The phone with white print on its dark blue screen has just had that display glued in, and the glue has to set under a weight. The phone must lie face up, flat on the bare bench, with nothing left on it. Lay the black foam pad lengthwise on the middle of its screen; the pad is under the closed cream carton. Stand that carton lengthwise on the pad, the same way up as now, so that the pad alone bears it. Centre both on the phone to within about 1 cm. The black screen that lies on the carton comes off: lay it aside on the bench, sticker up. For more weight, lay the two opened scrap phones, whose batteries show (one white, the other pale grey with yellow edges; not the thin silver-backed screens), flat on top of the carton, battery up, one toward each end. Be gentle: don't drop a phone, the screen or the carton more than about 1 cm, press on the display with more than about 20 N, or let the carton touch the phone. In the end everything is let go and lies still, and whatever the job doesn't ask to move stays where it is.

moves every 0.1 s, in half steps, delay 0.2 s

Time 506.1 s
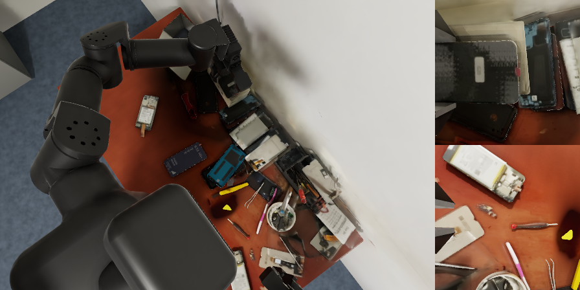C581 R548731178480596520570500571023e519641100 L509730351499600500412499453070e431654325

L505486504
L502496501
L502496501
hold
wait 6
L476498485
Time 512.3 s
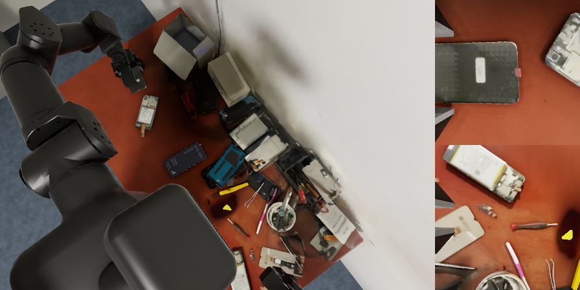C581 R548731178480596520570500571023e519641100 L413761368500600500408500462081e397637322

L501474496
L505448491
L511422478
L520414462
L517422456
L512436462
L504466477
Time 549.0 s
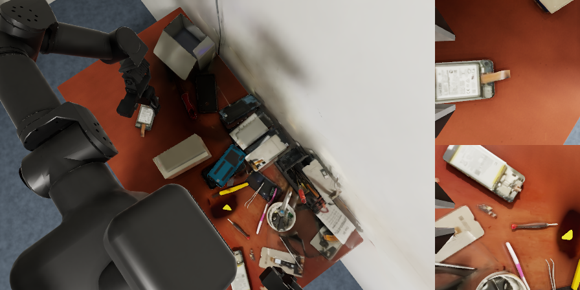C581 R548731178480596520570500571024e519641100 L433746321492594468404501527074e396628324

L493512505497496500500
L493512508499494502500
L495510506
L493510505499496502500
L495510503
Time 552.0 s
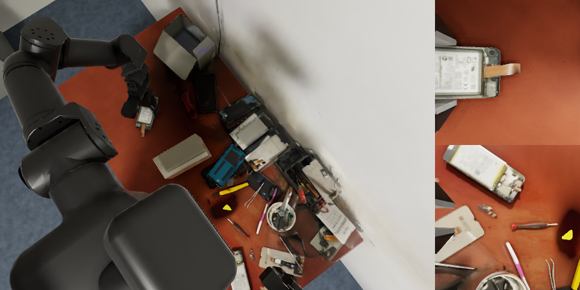C581 R548731178480596520570500571024e519641100 L430759322493593465402500521064e397641320

L496456502
L497452503
L499468502
L497488503
hold
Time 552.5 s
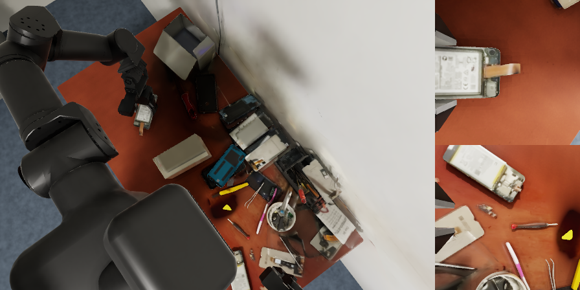C581 R548731177480596520570500571024e519641100 L430751322493593465402500520064e396634322

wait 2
L514474493500492500490
L527450487500486500490
L535424475499482502490
L543412466500478503490
L545414449500474503490
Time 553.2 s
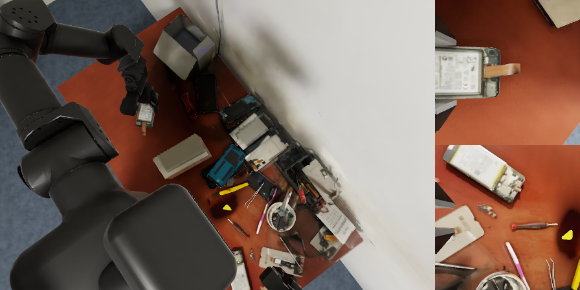C581 R548731177480596520570500571024e519641100 L435744321496593464401501512064e396626323

L544422435499472502490
L535444430499476502490
L529462436502478501490
L528470434500478500490
L517480456498488499490
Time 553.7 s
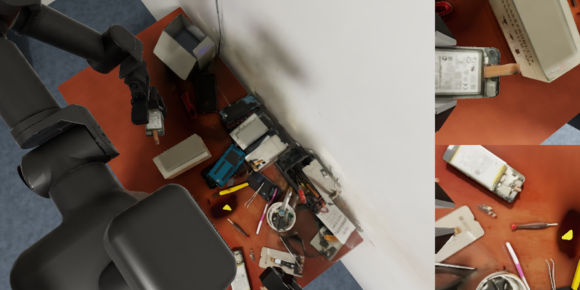C581 R548731177480596520570500571024e519641100 L446727307504593465401500487064e398605325

L515488455498490499490
L520492443500482500490
L526488422497480500490
L516492448497488500490
L516494448498488499490e505512504
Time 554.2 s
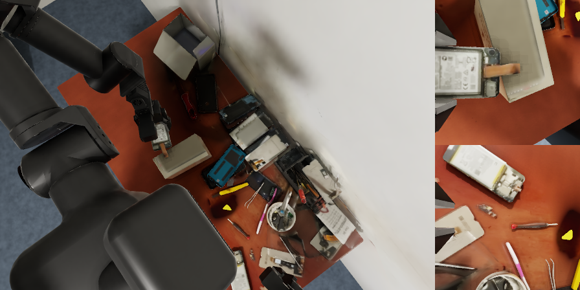C581 R548731177480596520570500571024e519641100 L451723294510594466404500472064e398601325

L520498440500482500490e502524504
L522496416497482500490
L516498445497490497490
L517496443497490497490
L518500439500482500490
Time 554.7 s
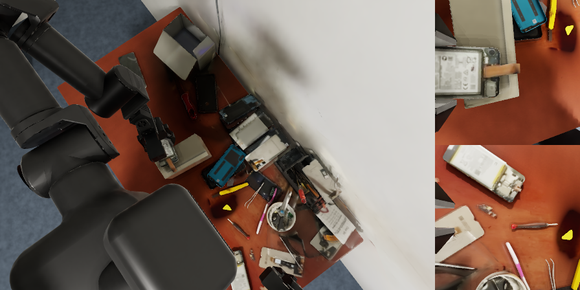C581 R548731177480596520570500571024e519641100 L456723281514594468409500459064e397608325

L524496418496482499490
L517516441496488499490
L513534464497494497490
L502528483
L498512490
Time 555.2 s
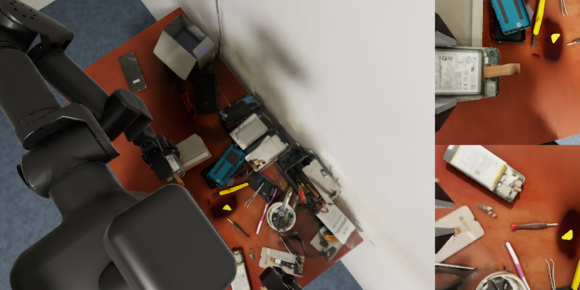C581 R548731177480596520570500571024e519641100 L460725269518594470414501448064e394623323

L498504499497500500514
L498502499497500500513
L499500502500500500510
hold
hold
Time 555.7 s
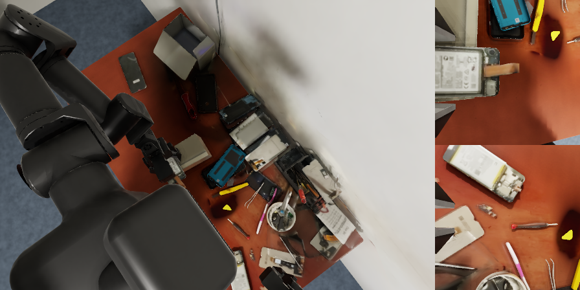C581 R548731177480596520570500571024e519641100 L460727267519593469415499448074e394626322

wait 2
L499478513
L496456526
L494466556
L491488574
L486500586
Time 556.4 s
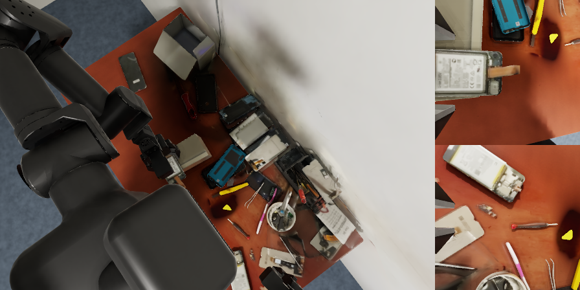C581 R548731177480596520570500571024e519641100 L460722269519593468415499448075e395618324

L489500559
L487496558
L486488562
L483486581
L487492555e515458497
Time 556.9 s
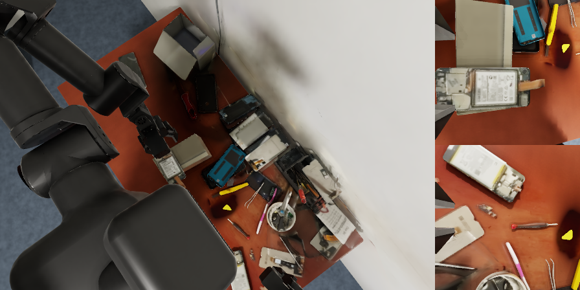C581 R548731177480596520570500571024e519641100 L458720284519593468415500448075e398602325

L488484553e517456496
L487472555
L482466572
L488478550
L485466563
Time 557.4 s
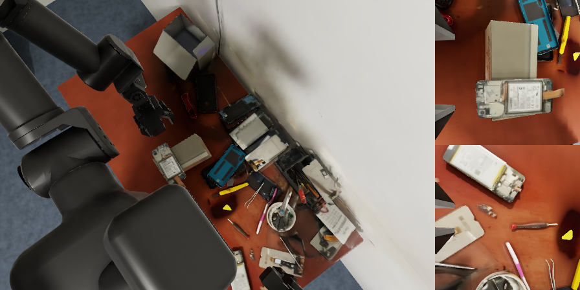C581 R548731177480596520570500571024e519641100 L455715298519593468415500448075e401589323

L481446579
L481446592
L484456576
L490476542
L496492517
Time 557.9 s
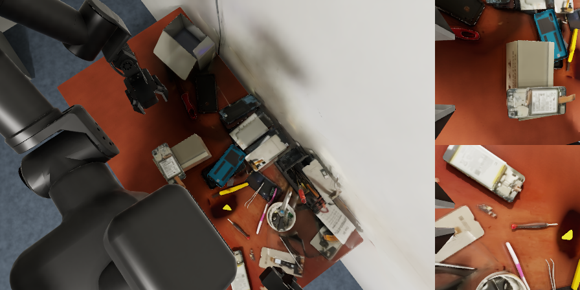C581 R548731177480596520570500571024e519641100 L451705315519593468414500448075e402579318

L499500502
hold
R498502499e503498500
R491506498502500501500e507492498
R480514496505498504500e513482498
R470522492506496508500e520474496
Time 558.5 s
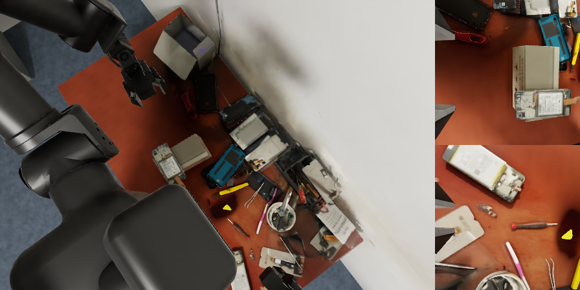C581 R547731178480596520570500571024e520640099 L450703319519593469415500448075e402578317

R462528488508496509500e527466497
R454530486511498512500e534460498
R442532484512500513500e538458502
R438530480512504516500e544458504
R435526480514508517500e549460511
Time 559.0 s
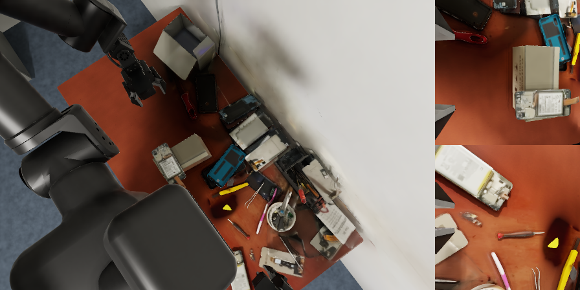C581 R539736178474592530570497572024e526634099 L450703319519593469415500448075e402578317

R438524480512512516500e553464515
R439520479511516518500e555470522
R446516480510518516500e557478526
R455516479508522515500e556486530
R463516481508526512500e553496533
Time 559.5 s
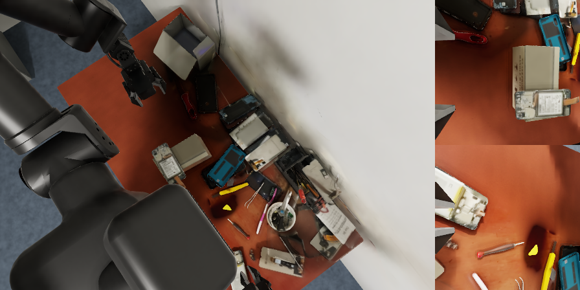C581 R526741176467582547578496562024e538625103 L450703319519593469415500448075e402578317

R472518478505528510500e549502535
R479518479502526510500e544508535
R484518478499526507500e539514534
R490518478499524504500e532516530
R494516482499520502500e525518527
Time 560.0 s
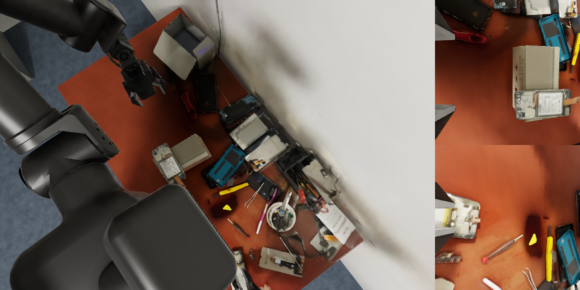C581 R521744173475576560592499540024e550625110 L450703319519593469415500448075e402578317

R497516485497518500500e520518523
R496512486499512502500e514514517
R494508489499506502500e508510509
R497504495e502504504
hold
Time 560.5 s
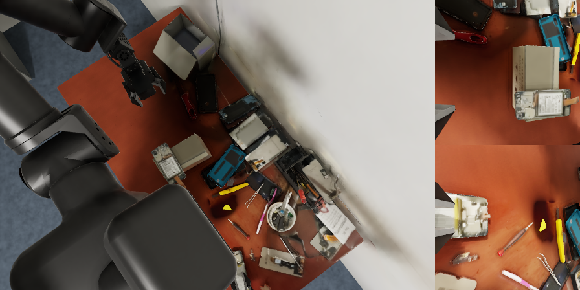C581 R521748170485576563597500524024e555628116 L450703319519593469415500448075e402578317

hold
hold
hold
R502500501500500500540
R502500501500500500540
R500500500500500500540
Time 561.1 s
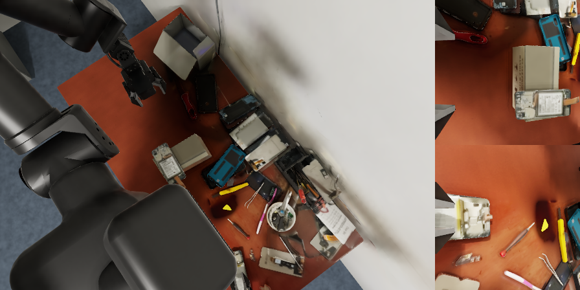C581 R521748170485576563597500523029e556629116 L450703319519593469415500448075e402578317

R500500500500500500524
R500500500500500500513
R500500500500500500505
hold
hold
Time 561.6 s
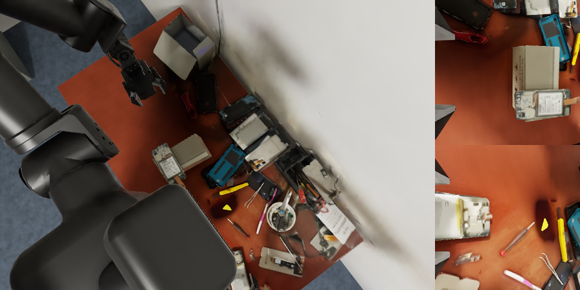C581 R521748170485576563597500523077e556629117 L450703319519593469415500448075e402578317

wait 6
R499518504
R495536509
R491540508
R488534505
R495522503
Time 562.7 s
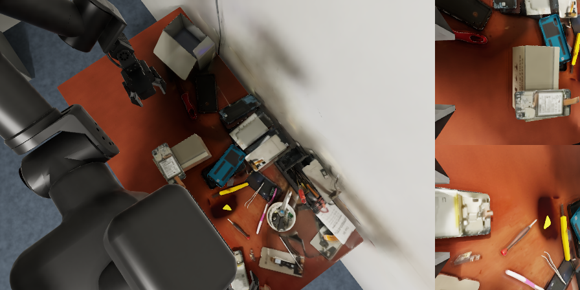C581 R521752171486576563597499523077e559633122 L450703319519593469415500448075e402578317

R496510502
R498504499499502502474
R501502498499502502474
R500500500500500500481
R500500500500500500488
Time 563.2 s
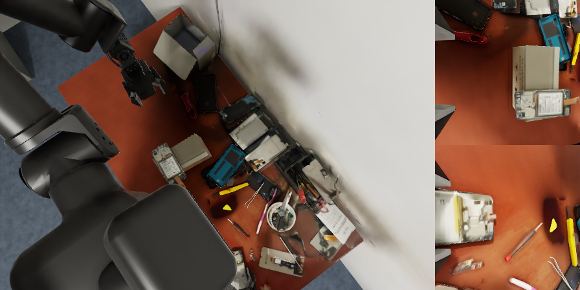C581 R520756172485577562597500523068e561638125 L450703319519593469415500448075e402578317

R500500500500500500488
R500500500500500500488
R500482500
R500464500
R504448501
R507444504
R509466505
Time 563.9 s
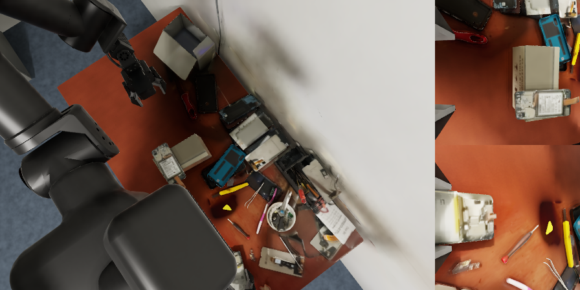C581 R519751171484577562597501524065e559634122 L450703319519593469415500448075e402578317

R511486509
R506498505
hold
hold
hold
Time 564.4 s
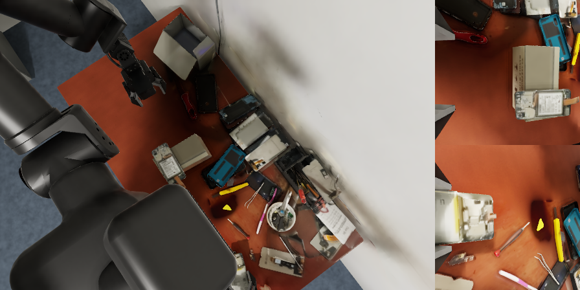C581 R520746172485577562597500523065e554627114 L450703319519593469415500448075e402578317

R496490526500498500490
R495482551
R497474574503496500490
R497474574503494500490
R495472575503494500490
R495472575503494500490
R497472577503494500490
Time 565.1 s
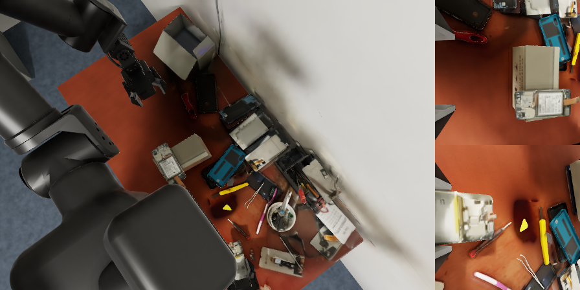C581 R519742184483577561597501526065e556626116 L450703319519593469415500448075e402578317

R495472575503494500490
R494472577503494500490
R493472576501492498490
R493472576501492498490
R493472576503494500490
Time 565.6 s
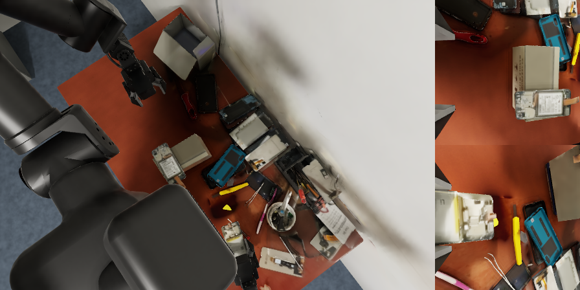C581 R518736202480577561595501530065e564627126 L450703319519593469415500448075e402578317

R494472577503494500490
R491472574503492500490
R490472576503492500490
R490474576503494500490
R490474576503492500490
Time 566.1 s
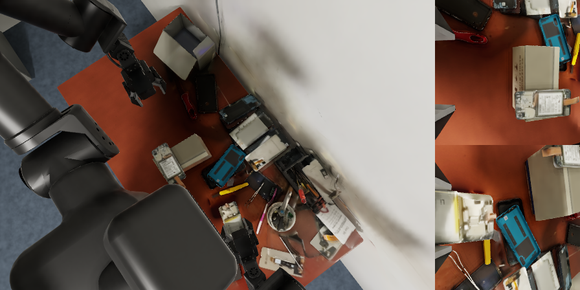C581 R516730219477577560594501534065e572628141 L450703319519593469415500448075e402578317

R483476575501492498490
R483478575503494497490
R480478575503492500490
R474482570500492500490
R470484572501494498490
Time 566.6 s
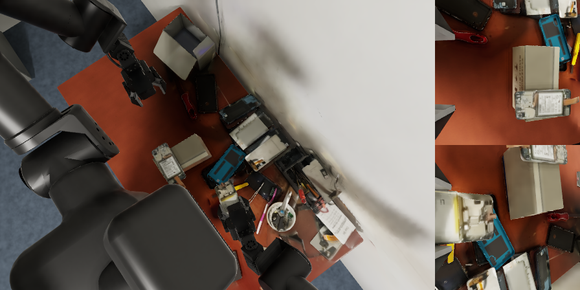C581 R513725237475577559592501538065e576629158 L450703319519593469415500448075e402578317

R467484572503494500490
R464488566503492500490
R461490567501492498490
R458492564500494500490
R453492563503494500490
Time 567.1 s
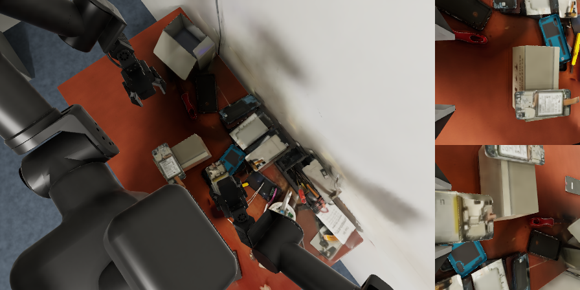C581 R505722254472577557590501543065e576631177 L450703319519593469415500448075e402578317

R450496560503494500490
R447496558500494500490
R449496559500494500490
R448496560502494501490
R447498558502494501490
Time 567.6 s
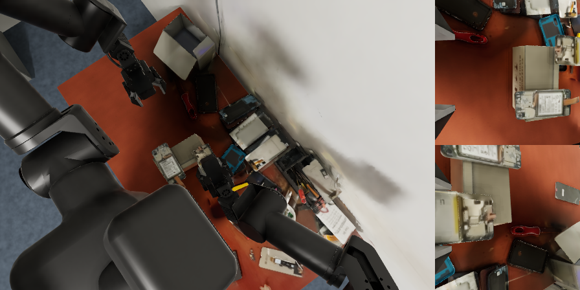C581 R494721268469577556588501547065e571634194 L450703319519593469415500448075e402578317

R447502555
R446504556500494500490e458536546
R454506550e463540534
R470520532
R484538512
